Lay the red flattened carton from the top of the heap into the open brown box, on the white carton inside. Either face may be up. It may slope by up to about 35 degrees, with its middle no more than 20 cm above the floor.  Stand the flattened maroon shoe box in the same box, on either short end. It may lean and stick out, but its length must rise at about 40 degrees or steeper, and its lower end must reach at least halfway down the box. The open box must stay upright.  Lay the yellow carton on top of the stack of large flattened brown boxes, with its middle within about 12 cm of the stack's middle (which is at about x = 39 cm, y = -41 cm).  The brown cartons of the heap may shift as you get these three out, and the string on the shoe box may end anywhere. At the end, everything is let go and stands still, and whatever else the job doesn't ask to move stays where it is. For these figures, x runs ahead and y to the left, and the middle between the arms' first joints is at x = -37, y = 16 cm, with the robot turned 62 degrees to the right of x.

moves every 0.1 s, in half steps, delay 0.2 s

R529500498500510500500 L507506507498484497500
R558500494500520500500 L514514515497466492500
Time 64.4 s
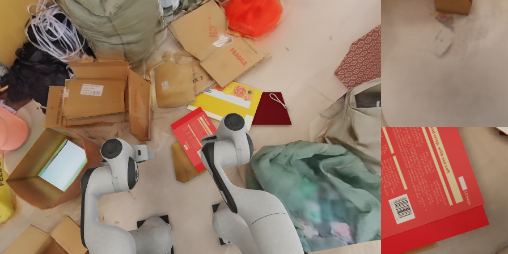C572 R540743309500600499598500519079e563658196 L439742288499600501598501520078e461657175

R607500489502534499500 L525526532496444486495
R631500486502542499500 L531532542495426484495
R644502485502546499500 L536534546494422483493
R640502485500546500500 L535532544494422483500
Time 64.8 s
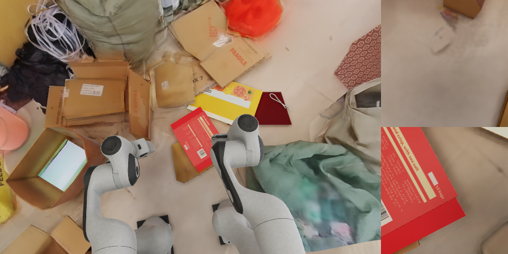C572 R559743308500600499600500496079e560659193 L443747293508600500582493557068e461655181

R631500475500546500500 L534532542495420482500
R630500466500546500500 L532534544494422483500
R625500447499546498500 L535534544493422481495
R619500437499546498500 L535534544493422481495
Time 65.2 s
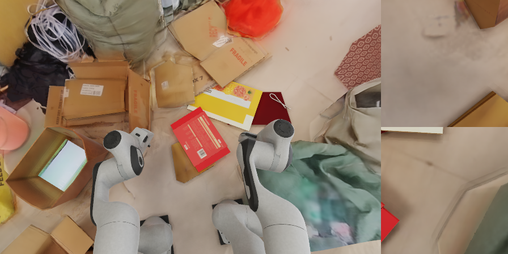C572 R584743303499600500594501465079e555660191 L449752300519598503542489590069e461653192

R612500422499546498500 L534536542490422480494
R609498415502546499500 L537538543487424480500
R597498403500546500500 L535540544482426478500
R590500399500546500500 L533542545480426475500
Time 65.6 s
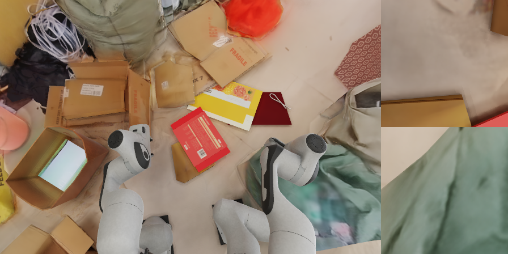C572 R611743287499600500573500431079e547661190 L457761309531595511476496597061e459651204

R573500390499546498500 L535546544476428473500
R565500386499548498500 L535546544476430473500
R546500374499548498500 L536546546475430471500
R540500368500546500500 L536546546476428470500
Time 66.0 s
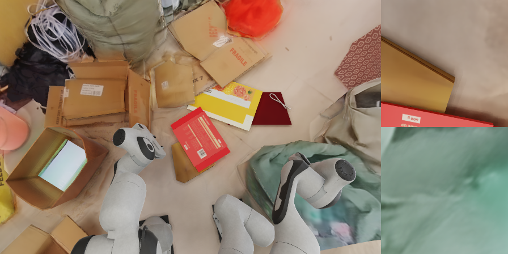C572 R628743264500600500544500410079e538663190 L464770318541590514431521569061e456652219

R530500363500546500500 L535548544475430471500
R529500361500548500500 L535548544475430471500
R522500392499538498500 L535546544475430471500
R518500423499526498500 L534550542476432473500
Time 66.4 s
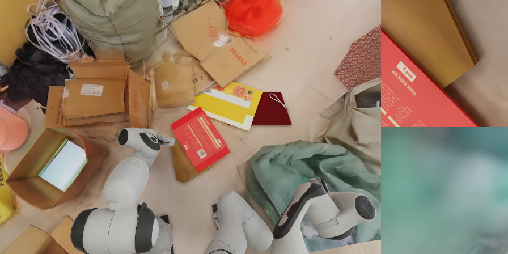C572 R634743240500600501514501401079e528666190 L470778325550584521414545526061e454655232

R507500470498512501500 L536560534477440474500
R504500491 L534568531478448473500
L524560520483464480500
L518544517489476486500
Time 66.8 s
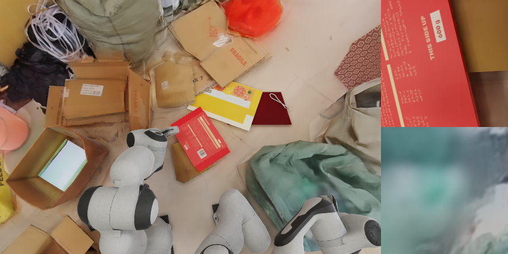C572 R637743226500600500498500400079e524667192 L477791333555577532428563472061e452662246

L510516508496488493500
Re502504492 L505506504
Re502504492
hold
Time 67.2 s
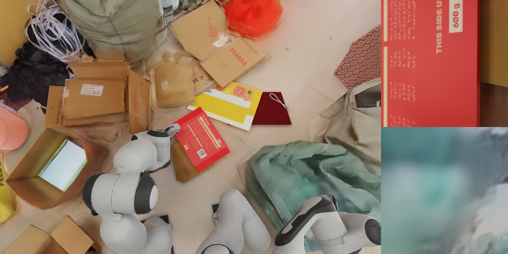C572 R637743226499600500498500400079e524667192 L479797335556575534435566461061e451666253

hold
hold
hold
hold
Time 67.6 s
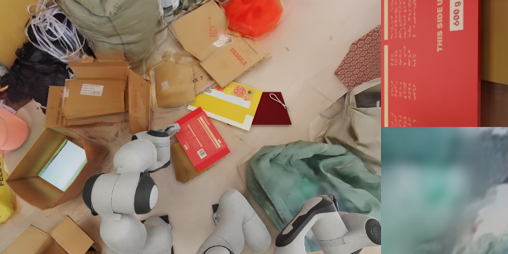C572 R637743226499600500498500400079e525667192 L479797335556575534435566461061e451666254

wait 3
L504508502
L508516505
L517534508
L522544512
L525544517
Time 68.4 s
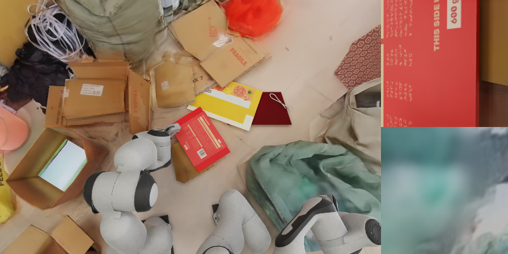C572 R637743226499600500498500400079e524667192 L481800336557575534435566461061e451669257

L523538518
L525524517500500500500
L528516515
L521506515
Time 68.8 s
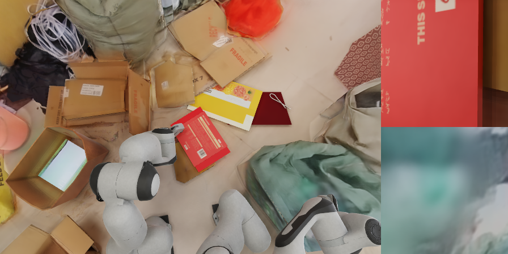C572 R637743226499600500498500400079e524667191 L486808339557575533436566461061e452674263

L515502509
L507502503
hold
L500500500500500500460
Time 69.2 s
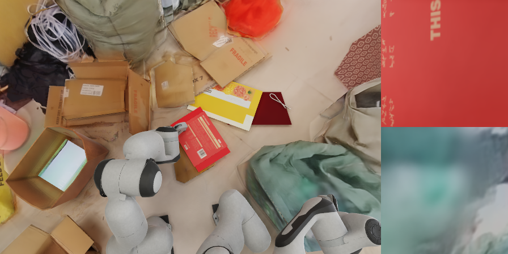C572 R637743226499600500498500400079e524667191 L489809341557575533435566461061e453676266

L500498500500500500460
L500498500500500500460
L501502497498500501465
L501504497498502501466
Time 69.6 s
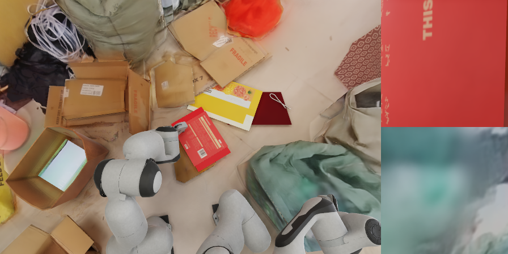C572 R637743226499600500498500400079e524667191 L489808342557575534436566461034e453676266

L501504497499502503466
L501504494
L501506494
L501506494
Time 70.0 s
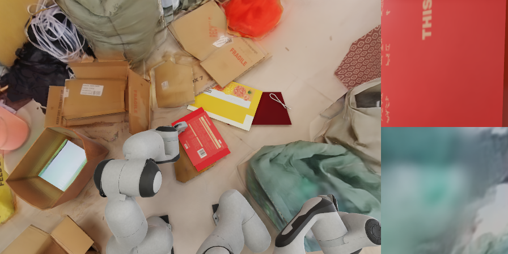C572 R637743226499600500498500400079e524667191 L489808342557575533436566461034e453676265

L501506494
L501490494501500497490
L502474496505500492490
L502446496509500485490
L501430494512502481470
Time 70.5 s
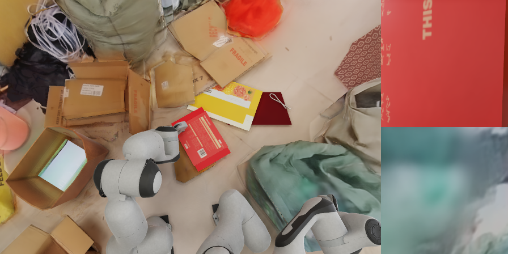C572 R637743226499600500498500400079e524667191 L489807342558574534437567462032e452675264

L499422491512502481475
L496420490512502481480
L485414484506500491484
L479404482501500497487
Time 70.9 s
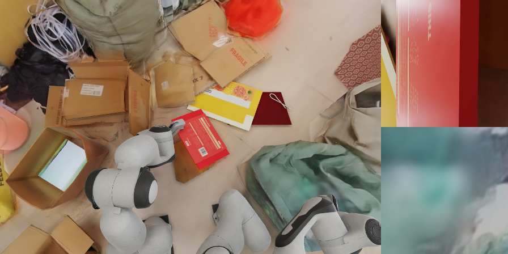C572 R637743226499600500498500400079e524667191 L489790342568561540448579469013e451666253

L471388476493500511490
L465380475489502516491
L455376481488502522491
L448380488485504521491
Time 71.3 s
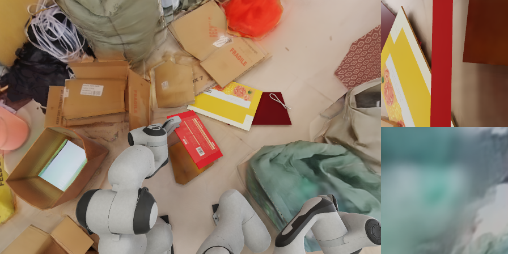C572 R637743226499600500498500400079e524667191 L484769339565565539444576467009e454657236

L439382501484506524491
L433382509484508527491
L429380519487508527491
L430384520484508527491
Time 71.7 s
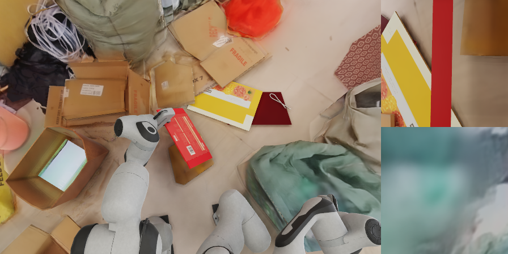C572 R637743226499600500498500400079e524667191 L471744339553579531430561464009e457652219

L429384519484508527491
L430382520485508528491
L426386518488510526491
L421394517488512526491
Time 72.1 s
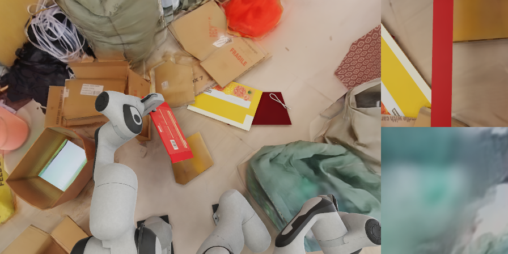C572 R637743226499600500498500400079e524667191 L457719344537590521417543464009e456652217

L409406510489518524491
L403412504491522523491
L391426493494528520491
L384436488496534519491
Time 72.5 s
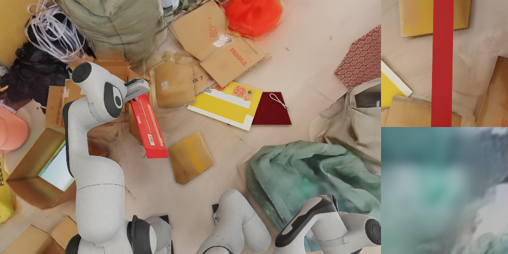C572 R637743226499600500498500400079e524667191 L439699346522597511407525473009e452652222

L376448479496536517491
L374454476498538515491
L374464468500536514491
L378470461500534514491
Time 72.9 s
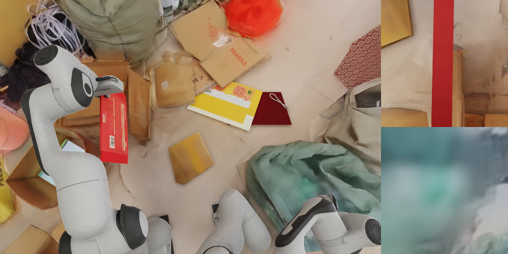C572 R637743226499600500498500400079e524667191 L413688342512599506401512498009e446654227

L382480451499532513491
L383488446497530511491
L386496439497526511491
L388500436499524510491
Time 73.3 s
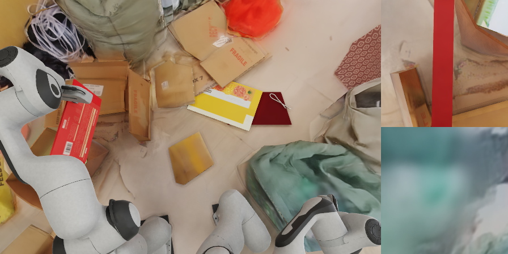C572 R637743226499600500498500400079e524667191 L391684334504600504402503519009e442655228

L392504433501522509491
L392506431501522509491
L392504431499524510491
L391502432499524510491
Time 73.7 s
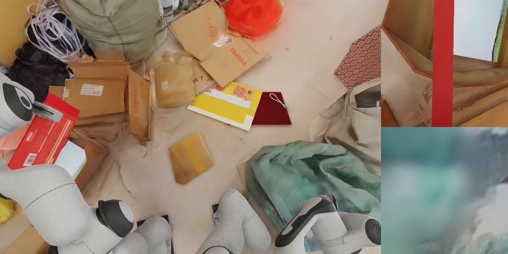C572 R637743226499600500498500400079e524667191 L364684320497600504408496538009e438655226

L413502448500518507491
L437502464499512506491
L477500486499506503491
L491498494
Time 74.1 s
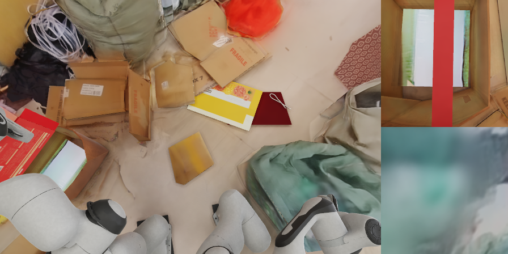C572 R637743226499600500498500400079e524667191 L345685308492600505414491550009e435655225

L502498499
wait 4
L503522501502502503491
L503548501502502506491
L506592501503500512491
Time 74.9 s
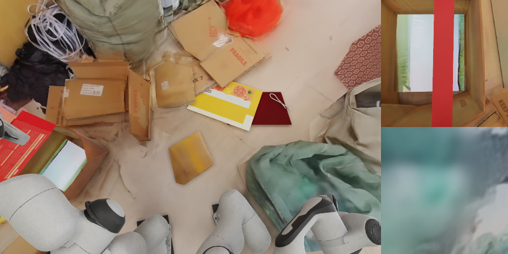C572 R637743226499600500498500400079e524667191 L344686308491599505415490551009e436655224

L507614503505500516491
L509620504508502516491
L508614502508500516491
L506604498509500518491
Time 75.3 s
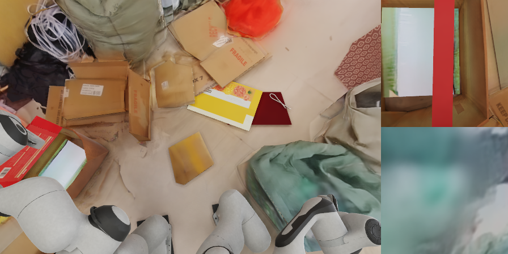C572 R637743226499600500498500400079e524667191 L346707309483598509416481552009e440653220

L506604498510500520491
L505600497510500520491
L504596495511500521491
L502592496511500521491
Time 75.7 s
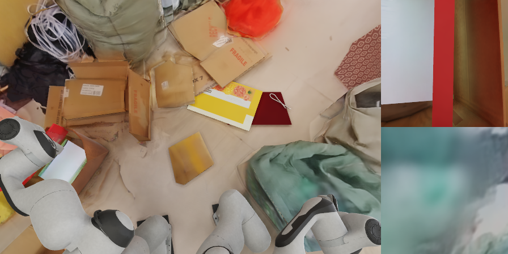C572 R637743226499600500498500400079e524667191 L347729309471594515420467550009e441653219

L501594494512500519491
L497578499509500514491
L494560502507500512491
L490534504503500508491
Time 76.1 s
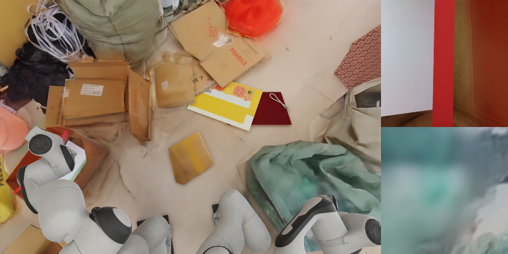C572 R637743226499600500498500400079e524667191 L347747308459589522425454547009e439654221

L493522504
L495508503501500502537
L497500502501500502537
L506504501502498492533
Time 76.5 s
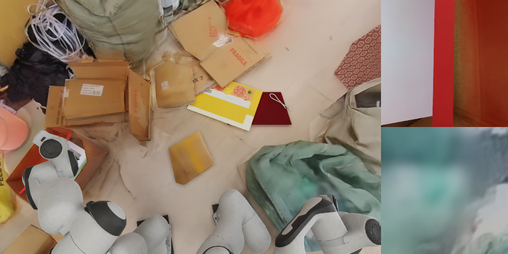C572 R637743226499600500498500400079e524667191 L346752309456587523426451546013e436655223

L514510500503496482511
L527528497500502467500
L530540491498506459500
L527552490497506457517
